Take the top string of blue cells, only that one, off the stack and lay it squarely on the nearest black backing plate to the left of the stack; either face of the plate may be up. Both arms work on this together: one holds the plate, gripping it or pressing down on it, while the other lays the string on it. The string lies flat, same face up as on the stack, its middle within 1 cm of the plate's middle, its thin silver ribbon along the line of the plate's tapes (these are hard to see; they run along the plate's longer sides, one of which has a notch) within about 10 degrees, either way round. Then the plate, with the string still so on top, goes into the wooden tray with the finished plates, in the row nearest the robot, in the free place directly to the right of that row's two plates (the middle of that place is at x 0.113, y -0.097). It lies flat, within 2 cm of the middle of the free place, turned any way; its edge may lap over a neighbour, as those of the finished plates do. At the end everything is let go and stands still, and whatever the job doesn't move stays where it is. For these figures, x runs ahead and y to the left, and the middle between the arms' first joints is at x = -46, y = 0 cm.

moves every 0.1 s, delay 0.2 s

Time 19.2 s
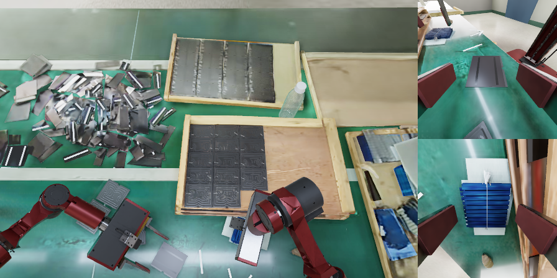C565 R524692268500600501532499595076e572641210 L464692253578547458452500412084e372633218

R500503500
R500503500 L500502500
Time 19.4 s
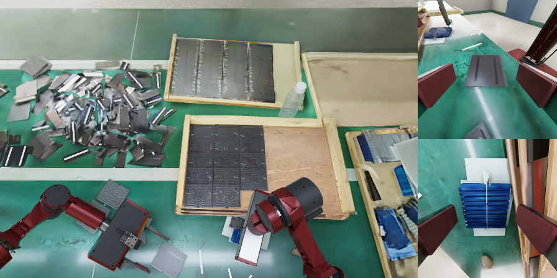C565 R524692268500600501532499595076e572641209 L464693253578547458452500412084e373633218

R500503500 L500503499
R500502500
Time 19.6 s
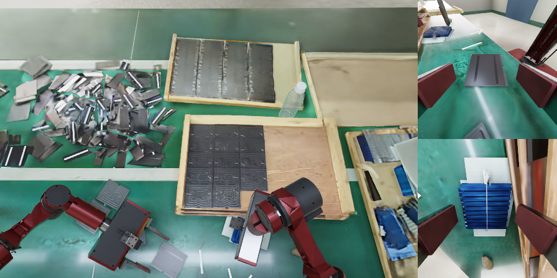C565 R524693268500600501532499595076e572642209 L464693253578547458452500412084e373634218

R500502500 L500502500
R500503501 L500503500
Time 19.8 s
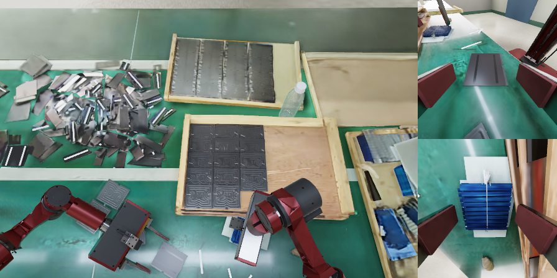C565 R524693268500600501532499595075e572642209 L464694253578547458452500412084e373634218

R500503501 L500502500
R500502500 L500502501
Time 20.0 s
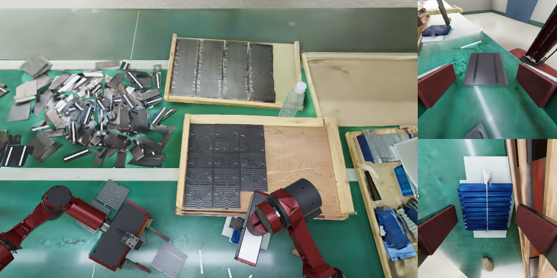C565 R524693268500600501532499595075e572642209 L464694253578547458452500412084e373634218

R500502500 L500503500
R500503501 L500503500
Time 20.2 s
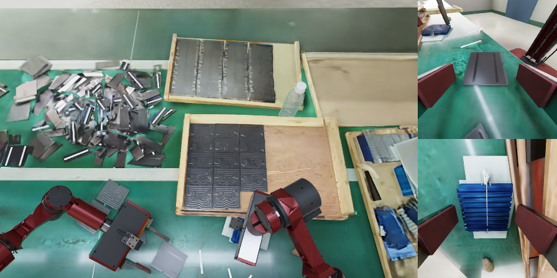C565 R524694268500600501532499595075e572642209 L464695253578547458452500412084e374634218

R500503501 L500503500
R500503501 L500502500
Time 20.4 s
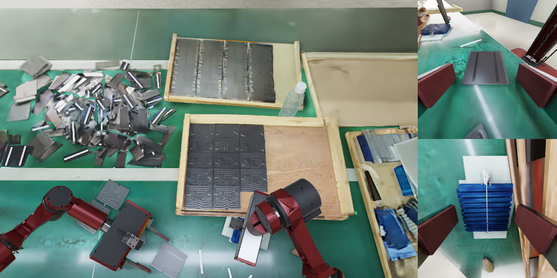C565 R524694268500600501533499594074e572642209 L464696253578547458452500412084e374634218

R500503500 L500502500
R500500500500500500500 L500500500
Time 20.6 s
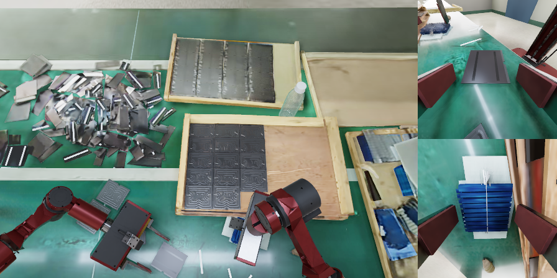C565 R524694268500600501533499594074e572642209 L464696253578547458452500412084e374634218

R500500500 L500500500
R501497498
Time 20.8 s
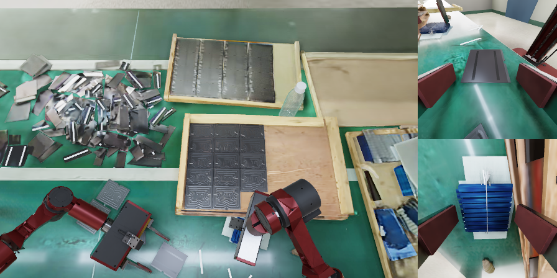C565 R524694268500600501533499594074e572642209 L464696253578547458452500412084e375634218

R502492497
R502490498
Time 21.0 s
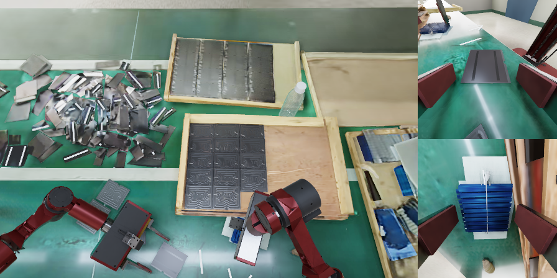C565 R524694268500600501533499594074e572642209 L464696253578547458452501412084e375634218

R501494499
hold
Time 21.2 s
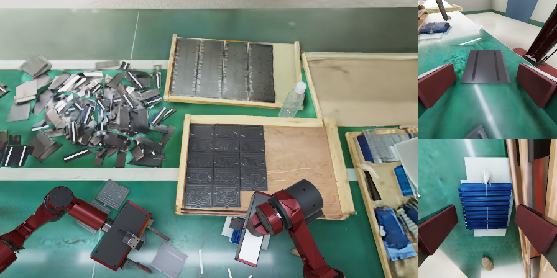C565 R525692267500600501532499595075e572642209 L464696253578547458452501412084e375634218

hold
hold
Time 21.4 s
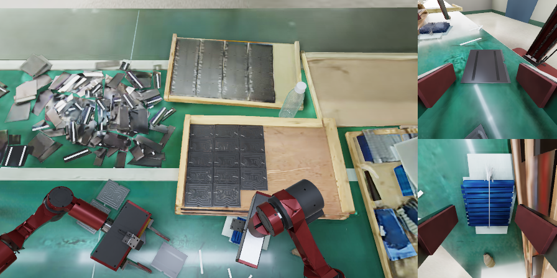C565 R525692267500600501532499595075e572642209 L464696253578547458452500412084e375634218

R501496500
R502492500499499500500
R502495499499499500495
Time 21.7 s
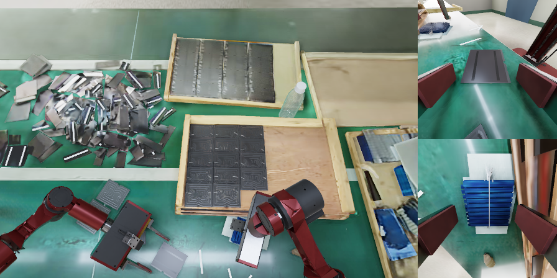C565 R525691267500600501532499595075e572642209 L464696253578547458452500412084e375634218

R503499499500500500495
R503500499
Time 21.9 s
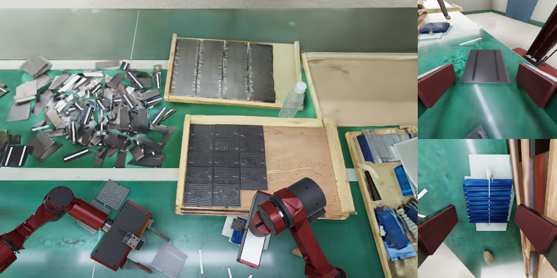C565 R526690267500600500532500595072e572642210 L464696253578547458452500412084e375634218

R503500500
R503500500
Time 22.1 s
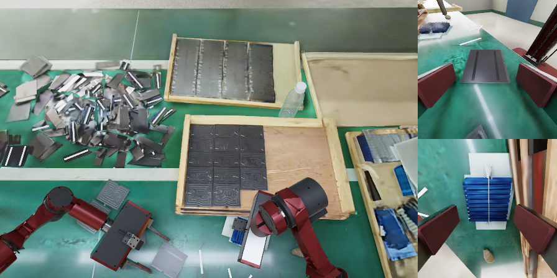C565 R526690267500600500532500595071e573642210 L464696253578547458452500412084e375634218

R503500499
R503500499
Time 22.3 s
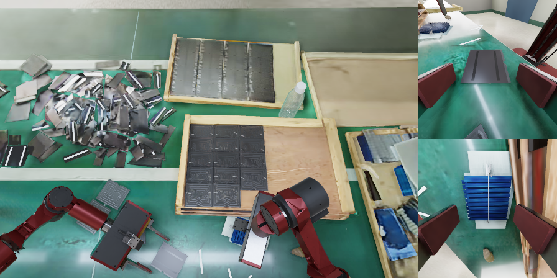C565 R527690267500600500532500595071e573642209 L464696253578547458452501412084e375634218

R503500499
R503500499
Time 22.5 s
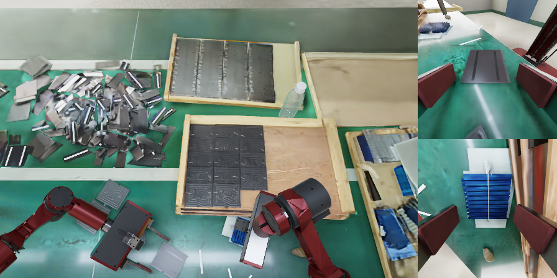C565 R528690266500600500532500595071e574642209 L464696253578547458452501412084e375634218

R503501499
R503501499
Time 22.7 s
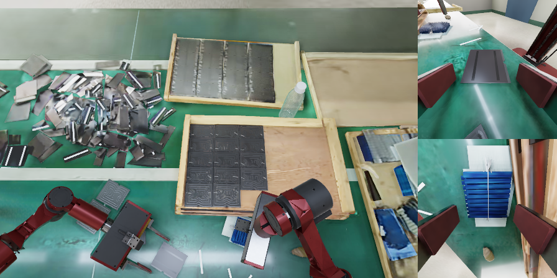C565 R528690266500600500532500595071e574643209 L464696253578547458452501412084e375634218

R503500499
hold
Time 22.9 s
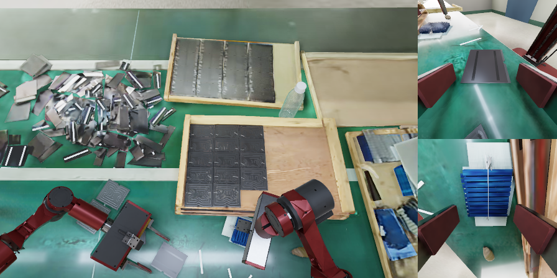C565 R529690266500600500532500595071e575643209 L464696253578547458452501412084e375634218

hold
hold
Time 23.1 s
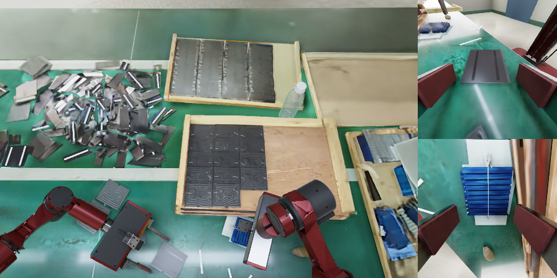C565 R529690266500600500532500595071e575643209 L464696253578547458452501412084e375634218

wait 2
R500502500
R500503500
R500502500
R500502501
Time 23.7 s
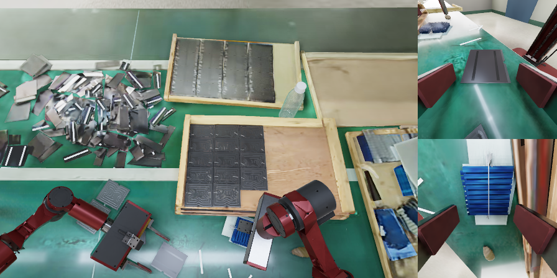C565 R529690266500600500532500595071e575643208 L464696253578547458452501412084e375634218

R501503501
R501502500
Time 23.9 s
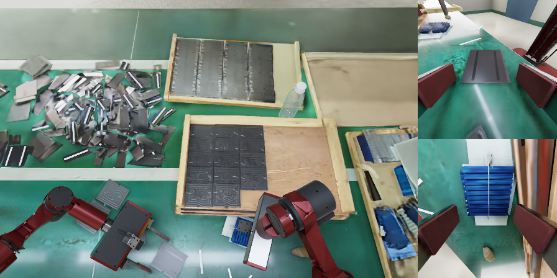C565 R529690266500600500532500595071e575643208 L464696253578547458452501412084e375634218

R500502500
R500503500
